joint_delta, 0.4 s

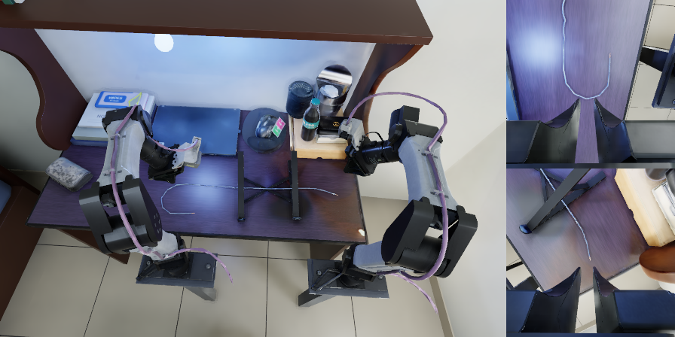R joints -13 80 69 -65 -38 -69, 277 -235 175, 31 56 -77, 87 -50 -1, 15. L joints 18 83 70 -84 25 105, 222 280 157, 3 -43 -90, -100 -7 0, 18. Camera -152 29 854, 52 2 -86, 5 -100 1

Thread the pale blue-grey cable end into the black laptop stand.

done
